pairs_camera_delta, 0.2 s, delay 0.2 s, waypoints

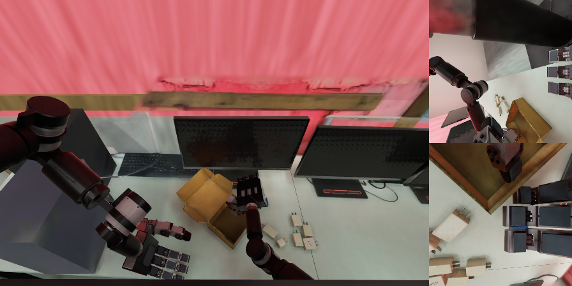R 148 285 910, 30 81 51, -64 56 -53, 0, tips -114 -74 122, -91 -88 115, -56 -89 103, -34 -107 97. L -96 350 670, 99 8 -9, -5 97 25, 114, tips -111 42 144, -161 175 129, -136 197 129, -109 215 122. Base. Camera 883, 0 -69 -73

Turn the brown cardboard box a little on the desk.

R: position x=+0 y=-1 z=+1 rotation rx=+0.3 ry=-0.3 rz=+0.2 | L: position x=+1 y=+0 z=+0 rotation rx=-0.3 ry=+0.3 rz=+0.2 thumb thumb_x=-1 thumb_y=+0 thumb_z=+0 index index_x=+1 index_y=-1 index_z=+1 middle middle_x=+1 middle_y=-1 middle_z=+1 ring ring_x=+0 ring_y=+0 ring_z=+0 | base forward=+0 left=+0 turn_left=-0.1
